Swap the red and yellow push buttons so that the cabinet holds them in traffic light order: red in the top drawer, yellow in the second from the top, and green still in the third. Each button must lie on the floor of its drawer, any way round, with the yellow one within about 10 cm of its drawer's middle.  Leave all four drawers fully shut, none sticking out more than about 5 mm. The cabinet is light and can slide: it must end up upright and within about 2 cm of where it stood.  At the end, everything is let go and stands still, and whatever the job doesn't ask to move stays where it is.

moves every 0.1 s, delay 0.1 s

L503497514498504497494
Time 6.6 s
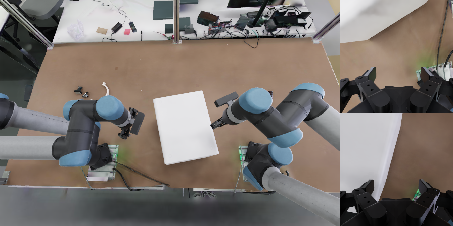C572 R553675294495600503590503543085 L441683293496600502470501405085

L505494528496509495494
L509489551493516491483
L511487563492520489488
L513486571491522487478
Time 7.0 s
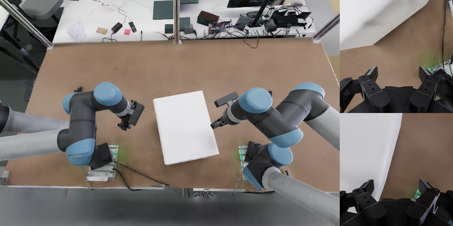C572 R553675294495600503590503543085 L444680308506600495455498411068

L513487569491521487489
L514490559491519489482
L514493552491517490492
L517498543491515491485
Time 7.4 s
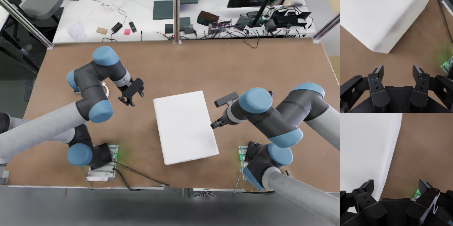C572 R553675294495600503590503543085 L450675332519596479432498427049

L519501540490515491492
L523505536489515492485
L525508534487515492491
L530512530486515492484
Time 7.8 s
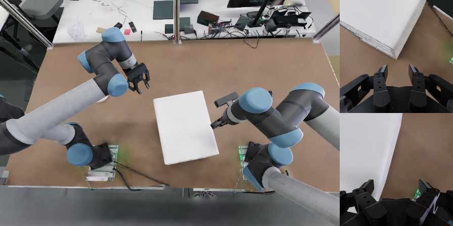C572 R553675294495600503590503543085 L457676344523591465420497439034

L533514527485515492491
L541520526483517491483
L547525527480518491490
L554529527478520490480
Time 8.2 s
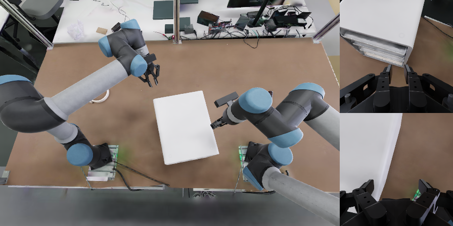C572 R553675294495600503590503543085 L474683355523576439408496461016

L556529528477520490488
L545525522481516491484
L533519517486512493495
L514511508493505497500
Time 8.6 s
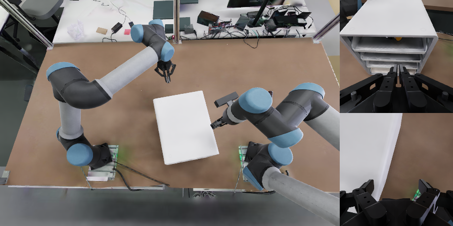C572 R553675294495600503590503543085 L488690362517559421402500479001

L506506504497502499500
L499503499
hold
hold
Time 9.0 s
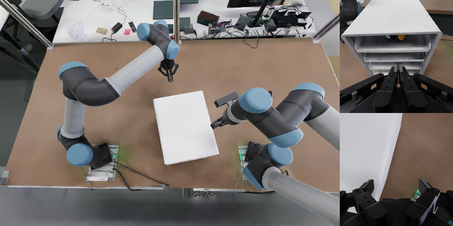C572 R553675294495600503590503543085 L490692363516557420402501480001

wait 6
L497509487
L495517474
L491531453
L490537443
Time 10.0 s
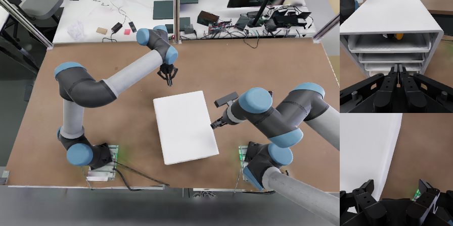C572 R553675294495600503590503543085 L488697356516557420402500480001

L491540439
L495537445
L501530457
L504526465
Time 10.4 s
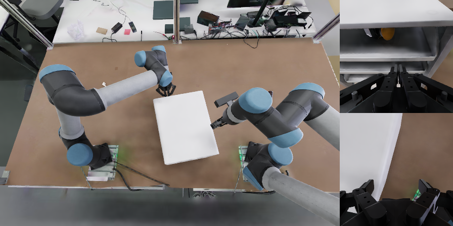C572 R553675294495600503590503543085 L486712335516557420402500480001

R491500511500493500500 L506518478
R481501522500486499500 L504513484
R466501539500475499493 L502505493
R458501548500470498493 L501502496
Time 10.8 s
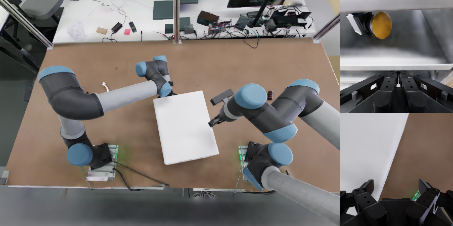C572 R547676301496600503583502556084 L487717329516557420402500480001

R452501556500465498489 L500500508
R451502557500465498495 L498501516
R450502557500464499491 L495502530
R451501557500464499495 L493502537
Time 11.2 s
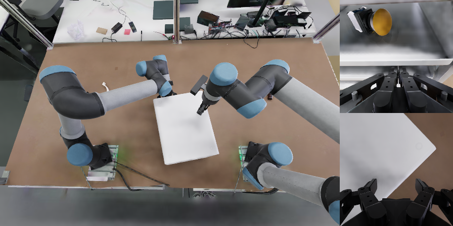C572 R529676321497600501551501586073 L486717333516557420402501480001

R451501557500464498492 L491502551
R451501558500464498500 L490503559
R453503556500465498492 L489503565
R454503553500466498495 L488504565
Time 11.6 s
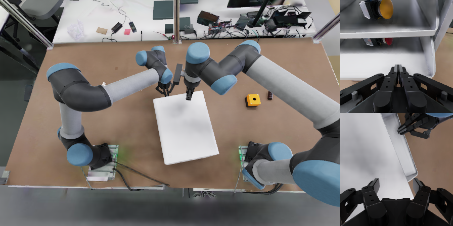C572 R511676341499600500508500600064 L483717352516557420402501480001

R465502542500474498494 L487504566501496498499
R473501531500480499500 L487504566501493496499
R488502515500491500500 L488504560501491495499
R495502506500496500500 L489504555501493495499
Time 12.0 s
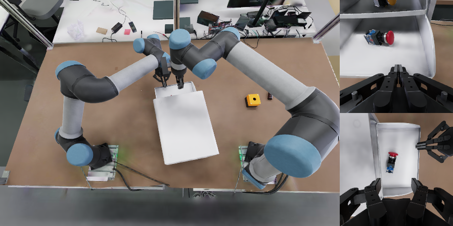C572 R500677353500600500480500598058 L478717375524557421404505474001

R501501500 L492504539501495497499
L494504529501497498499
L497494513
L498484508
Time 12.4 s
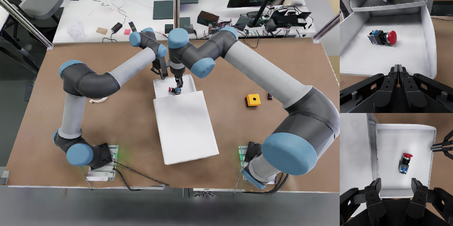C572 R500677353500600500481500598058 L476717386530557424405508469001

L499486502
L499493502
L499499502
L499499502
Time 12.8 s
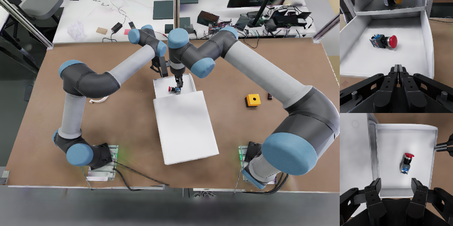C572 R500677353500600500481500598058 L476714386530557423405508469001

L500499502
hold
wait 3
R499510508500504500500
R498520515500509500500
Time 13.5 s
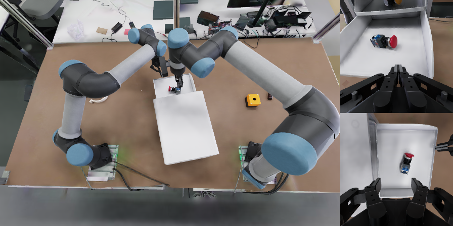C572 R500677354500600500482500598058 L476713387530557424405508469001

R497537522500514500500
R497546523500516500500
R498555518499514499500
R499556511499511499500
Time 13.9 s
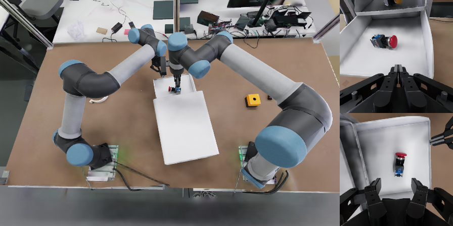C572 R499694362500600500501500600058 L476713387530557424405508469001

R500547503499506499500
R501537501500504500500
R501520500
R501511499
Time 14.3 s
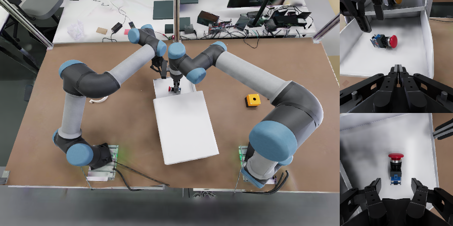C572 R499704363500600500505500600058 L476713387530557424405508469001

R500504499
R500504499
R500504499
R500503499
R500502499
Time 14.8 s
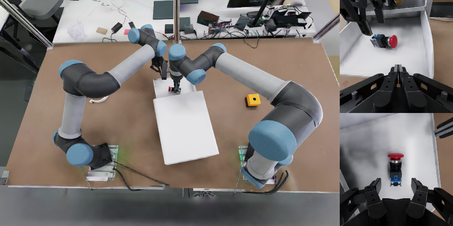C572 R499705363500600500506500600058 L476714387530557424405508469001

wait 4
R500513499500502500500
R501525497500504500500
R501531497500503500500
R500528498
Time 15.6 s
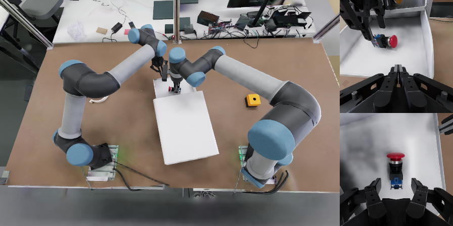C572 R500712362500600500509500600058 L476714387530557424405508469001

R500522500
R500519499
R500510499
R499505500
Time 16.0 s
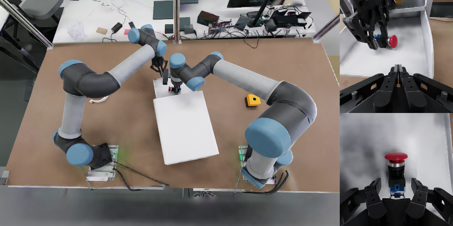C572 R500719362500600500509500600058 L476714387530557424405508469001

hold
hold
R500498500500500500460
R500498500500500500460
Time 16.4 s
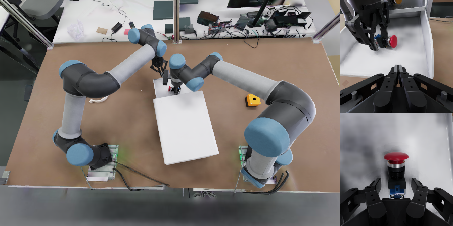C572 R500719362500600500509500600056 L476714387530557424405508469001

R500498500500500500460
R499498500500500500460
R499498500500500500473
R500499500500500500473
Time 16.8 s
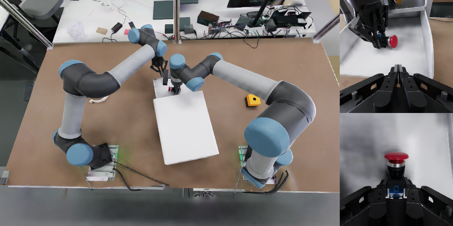C572 R499719362501600500509500600027 L476714387530557424405508469001

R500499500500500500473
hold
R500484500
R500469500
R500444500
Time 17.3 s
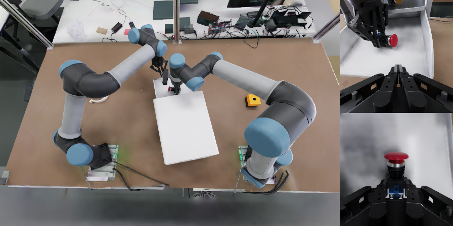C572 R499715362501600500509500600027 L476714387530557424405508469001

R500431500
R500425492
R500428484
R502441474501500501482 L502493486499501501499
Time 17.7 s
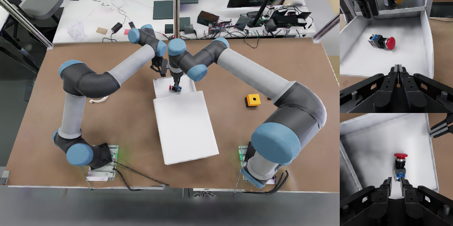C572 R500691360501600499509501600010 L476714387530557424405508469001

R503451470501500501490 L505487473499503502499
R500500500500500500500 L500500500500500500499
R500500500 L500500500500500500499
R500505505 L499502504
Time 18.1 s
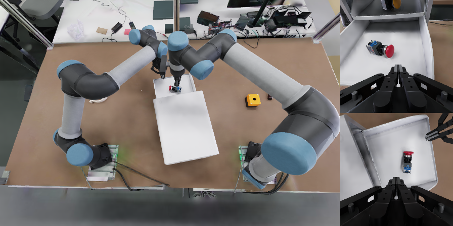C572 R500685357501600499509500600001 L476714386529557423405507469001

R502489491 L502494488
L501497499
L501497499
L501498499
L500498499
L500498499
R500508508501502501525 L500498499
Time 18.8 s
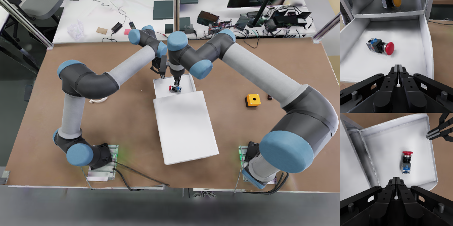C572 R500682355501600500509500600002 L476712383528557423405507470001

R500516516501503501525
R500529522501505501540
R500536522500505500537
R500545516500504500532
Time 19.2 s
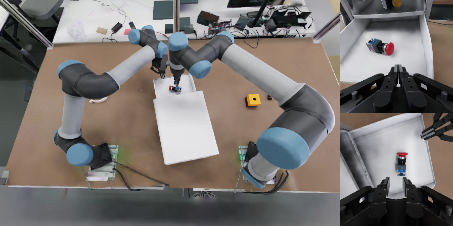C572 R500689361499600501514499599038 L476712383528557423405507470001

R500547511499503500520
R501541505499502500509
R501533503
R501519501
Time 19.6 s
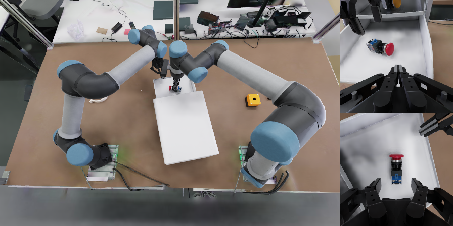C572 R500702363499600501516499599058 L476712383528557423405507470001

R501511501
R501504500
R501504500
R501503500
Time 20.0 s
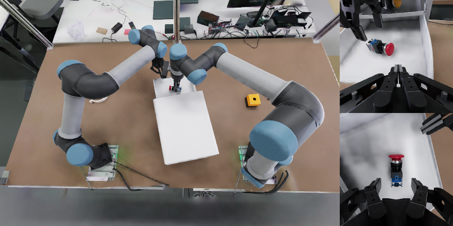C572 R500705363499600501516500599058 L476712383528557423405507470001

hold
hold
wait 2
R501512501
R501524501500498500500
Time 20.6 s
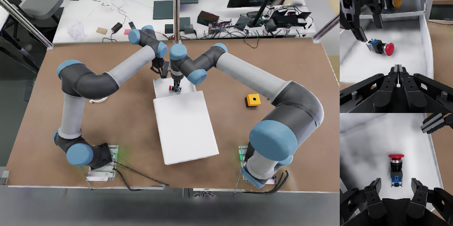C572 R500707364499600500516500599058 L476712383528557423405507470001

R501531501
R500529500
R500523500
R500519500
